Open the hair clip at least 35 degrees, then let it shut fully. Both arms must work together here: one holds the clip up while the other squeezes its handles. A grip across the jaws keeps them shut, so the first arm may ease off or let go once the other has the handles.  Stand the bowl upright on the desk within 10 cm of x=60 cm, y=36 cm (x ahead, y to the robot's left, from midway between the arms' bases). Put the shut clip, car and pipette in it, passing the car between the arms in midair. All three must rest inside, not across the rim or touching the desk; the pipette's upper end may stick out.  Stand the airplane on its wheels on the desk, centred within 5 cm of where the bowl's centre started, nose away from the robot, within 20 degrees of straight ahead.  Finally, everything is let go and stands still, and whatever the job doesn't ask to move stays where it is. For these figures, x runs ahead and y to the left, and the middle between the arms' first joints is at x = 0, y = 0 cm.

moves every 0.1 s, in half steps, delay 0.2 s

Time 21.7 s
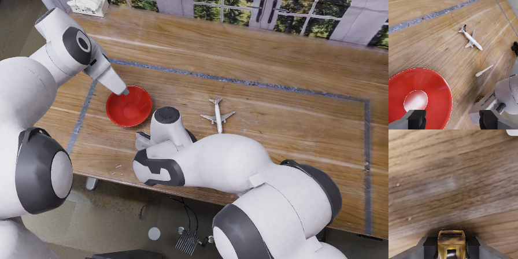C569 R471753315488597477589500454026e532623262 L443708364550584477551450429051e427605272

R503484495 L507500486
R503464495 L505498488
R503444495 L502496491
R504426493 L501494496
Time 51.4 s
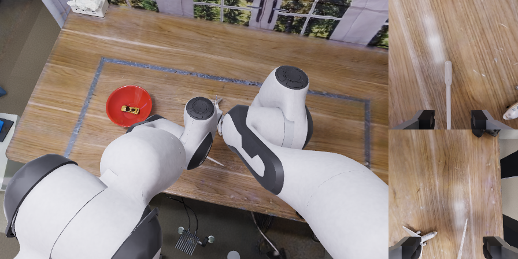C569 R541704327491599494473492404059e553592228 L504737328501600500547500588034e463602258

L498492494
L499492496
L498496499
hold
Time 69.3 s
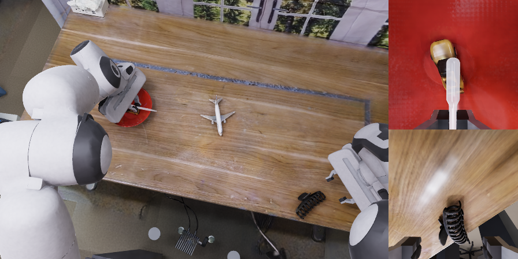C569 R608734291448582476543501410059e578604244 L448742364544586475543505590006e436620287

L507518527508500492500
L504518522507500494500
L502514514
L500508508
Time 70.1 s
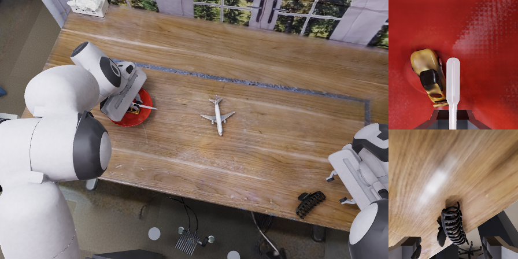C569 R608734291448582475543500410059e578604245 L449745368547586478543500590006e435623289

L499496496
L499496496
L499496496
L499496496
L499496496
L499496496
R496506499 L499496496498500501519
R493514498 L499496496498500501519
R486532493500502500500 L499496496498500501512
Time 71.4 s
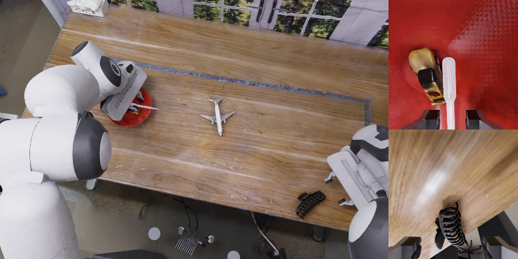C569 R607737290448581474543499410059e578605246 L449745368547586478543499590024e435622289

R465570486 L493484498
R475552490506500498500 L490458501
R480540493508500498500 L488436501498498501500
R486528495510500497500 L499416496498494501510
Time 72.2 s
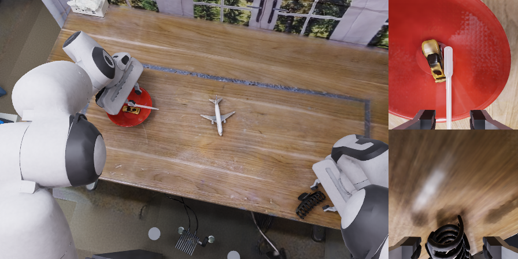C569 R601750287447581474540497409059e579610252 L449734369548585479540499592033e435618286

R493512498508498498500 L559440458490476503506
R493512498508498498496 L569440457492472500509
R495510497506498498494 L572438459492468500509
R496506499 L572440459494466502506
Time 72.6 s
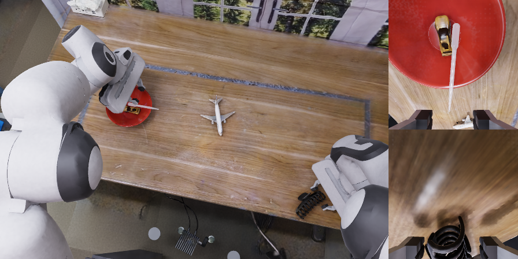C569 R601750287447581475541498409051e579610252 L455722366550584481531504595040e436610278

R498502501502500499506 L552458468496474501500
R501500502502500499494 L552460468498474501508
R501498502500500500495 L556458469496472501508
L564452467496468501506
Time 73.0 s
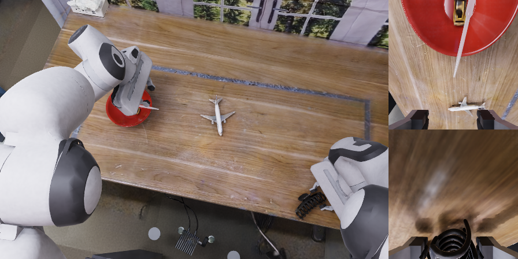C569 R600751287448582476541500409044e579610252 L465713361552584483518508598047e439603270

L551462474498476501500
R500498500500500500493 L555458471498474501508
R500498500500500500495 L556456471496472501508
R500498500500500500493 L564450467496466501506
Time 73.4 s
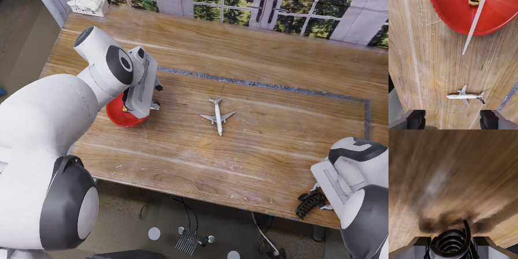C569 R600751287448582477541500409038e579610252 L473707357554583487507511599053e440599263

R500498500500500500495 L551462474498474501500
R500498500500500500495 L553458472498474501509
R500498500500500500506 L555456471496472501509
L562450469496468501506
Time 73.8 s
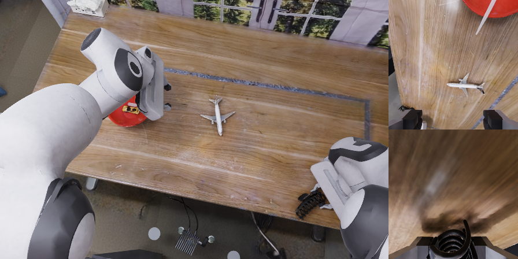C569 R600751287448582477541500409036e579610252 L481700353555583491494515599060e441595256

L549462475498474501500
L551460474498474501500
L547462475498474501500
L546464478498476499500
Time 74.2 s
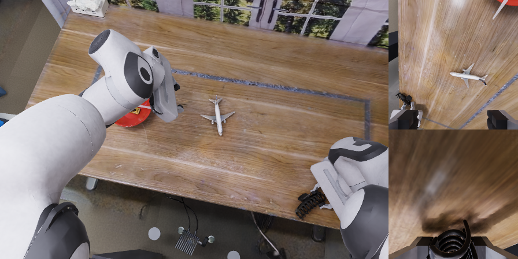C569 R600751287448582476541500409036e579610252 L489693349556583495482518597066e441593250

L544466478498478499500
L533476483500482500500
L526482487500484500500
L522486490500486500500
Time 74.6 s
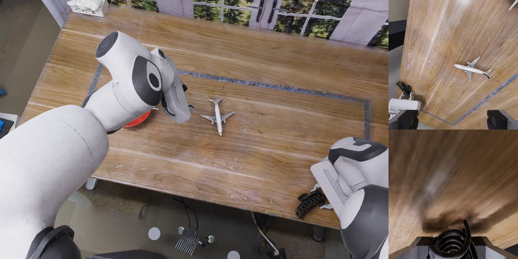C569 R600751287448582476541500409036e579610252 L496687346556583498473520594066e441591245

L521488493500488500500
L521488494502488499500
L519490495502488499500
L519490493502488499500
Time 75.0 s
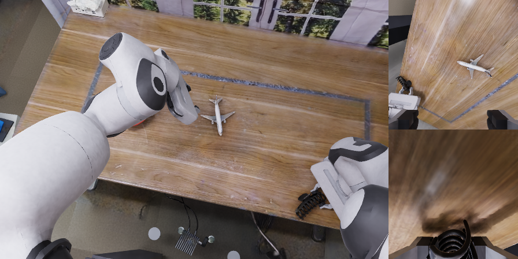C569 R600751287448582476541500409036e579610252 L499685344556583500468522592066e441590242

L519490493502490499500
L517492494502492499500
L514494496502492499500
L508498500502494499500
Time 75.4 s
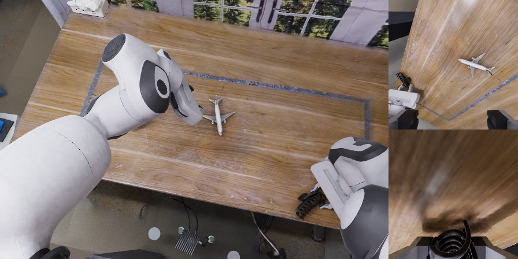C569 R600751287448582477541500409036e579610252 L501683343556583501465522591066e441590240

L506500500
L505502503
L505502503
L506502500
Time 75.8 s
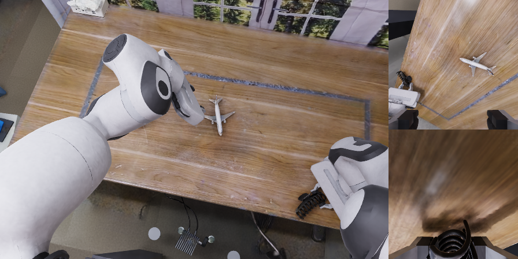C569 R600751287448582477541500409036e579610252 L501683343556583502464523590066e441590240

L506500500
hold
hold
hold
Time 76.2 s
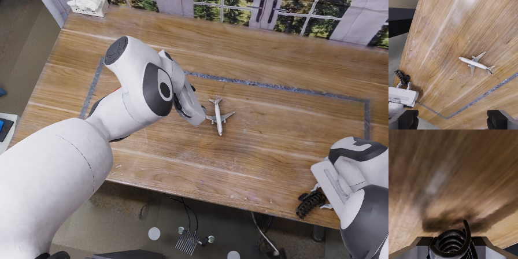C569 R600751287448582477541500409036e579610252 L502683343556583503463522590066e441590240

hold
R500498500
R500496500
R500486500
R498478501
R498458501
R499442498
R499424498
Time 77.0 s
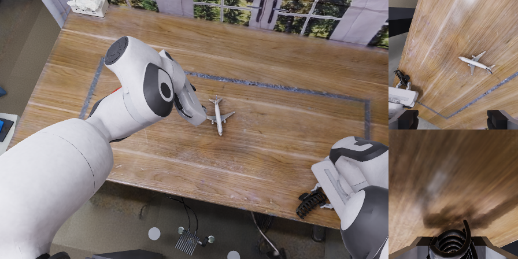C569 R600750287448582477541501409036e579609251 L502683343556583504462522590066e441590240

R501412496
R498416494
R498424492
R498450492
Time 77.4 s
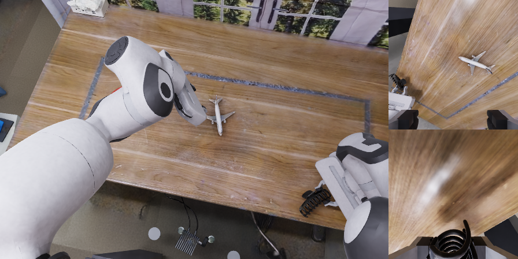C569 R600742288447582478542502409036e577605246 L502683343556583504462522590066e441590240

R500472492495502497500
R500490492495500497500
R502500491493500496500
R502504493493500496500
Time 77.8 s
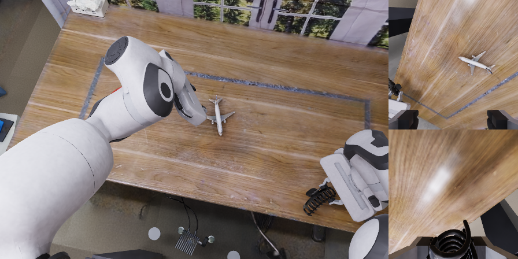C569 R600732288447582479541503409036e575600239 L502683343556583504462522590066e441590240

R503502495493500496500
hold
hold
hold
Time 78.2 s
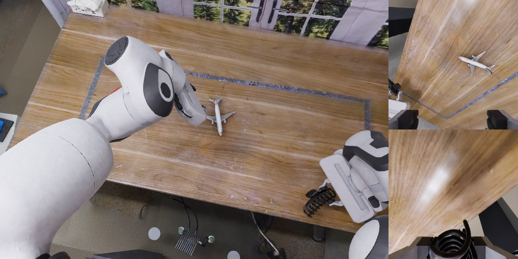C569 R600732287447582477541501409036e575600239 L502683343556583504462522590066e441590240

hold
hold
R494498510505500503500 L508502498500498500500
R488494516507500504500 L520504497500496500500
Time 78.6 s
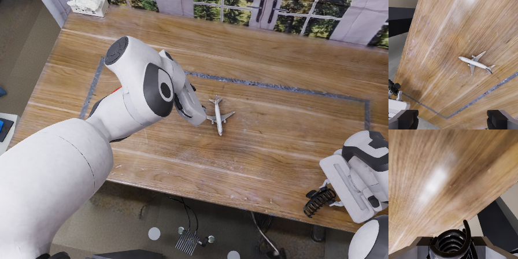C569 R600732287448582476541500409036e575600239 L502683343556583504462522590066e441590240

R468486535515500511500 L547510492498488501500
R450478552523502517500 L573516487496482501500
R435470567531500523500 L593522484496480501500
R430466572535500524500 L601528484494478502500
R437468566535498524500 L592530488494480502500
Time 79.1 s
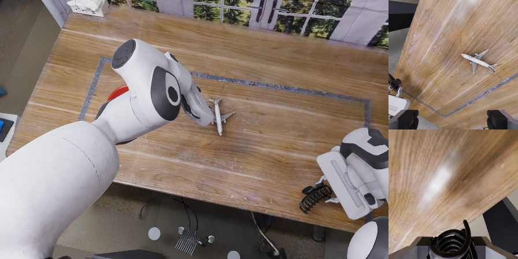C569 R595731291445581480540505409036e574599239 L508682342556582506458523588066e442590239

R439468566535498524500 L579528494496482501500
R437468566537500523500 L568524501496482501500
R442470563535500524500 L559520505498484499500
R440468565535500524500 L544514509498490499500
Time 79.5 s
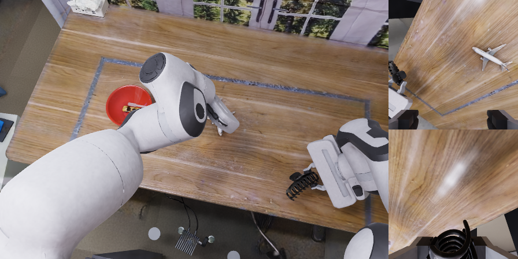C569 R585727300437577492538522410036e572598238 L520685338555583509449525583066e445590241

R439466568537500523500 L530512513
R442468565537500521500 L521508515
R441468567537500521500 L515508517
R441468567537500523500 L514506515
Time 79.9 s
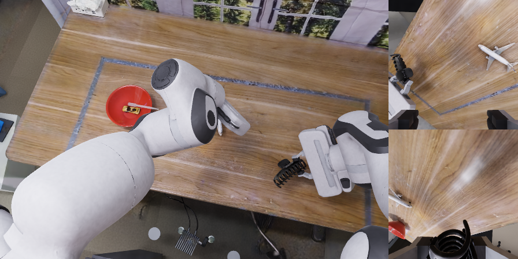C569 R575723309429570503535539415036e571598238 L525687337555583510446526580066e447591242

R444470564535500522500 L514508515
R443470567537500521500 L513508511
R442472571537500523500 L510506508
R445476568535500522500 L507504504
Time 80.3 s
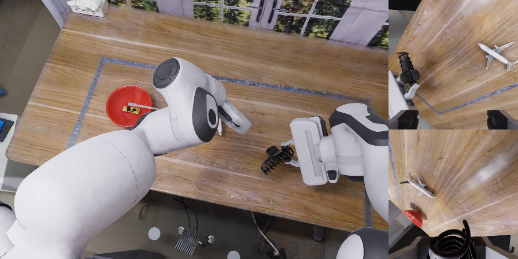C569 R565718318422561513530554421036e570598238 L526687338555583511445526579066e448591243

R444478572535502522500
R445482574537502523500
R446486572535502522500 L498496499
R450488569534502520500 L497496497
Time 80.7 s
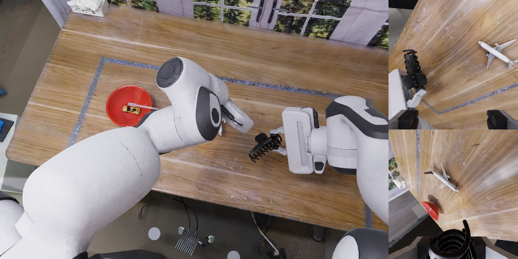C569 R555712326416550521523568430036e569599239 L527688339555583511445526579066e449592245

R455492565532502519500 L497498497
R462494560529502515500 L497498497
R470496553524502514500 L497498497
R482500542520502511500 L497498497
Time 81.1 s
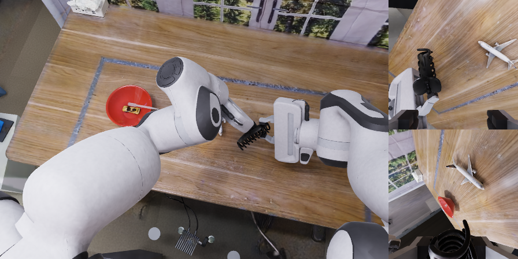C569 R547708334412539527516578440036e568600242 L527688339555583511445526579066e449592245

R487502537517502510500 L497498497
R490504534517502508500 L497498497
R490504534517502508500 L497498497
R490504532516502506500 L497498497
